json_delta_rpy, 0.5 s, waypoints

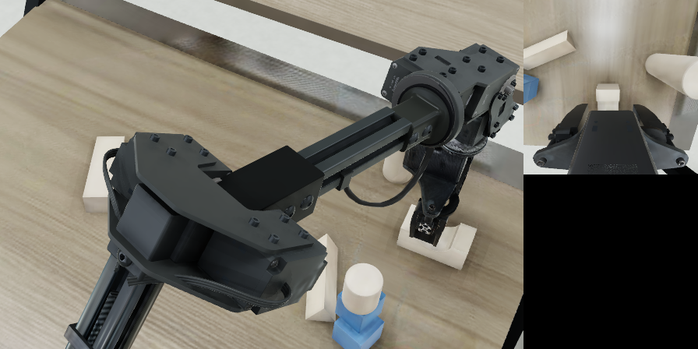R 428 -100 55, 1 0 -100, 99 10 1, 55. Camera 33 -166 573, 52 33 -79, 53 -85 0

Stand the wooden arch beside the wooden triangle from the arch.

{"arm": {"position": {"x": -4.7, "y": -8.1, "z": -35.0}, "rotation": {"roll": -0.1, "pitch": -0.4, "yaw": -0.1}, "grip": 0.99}}
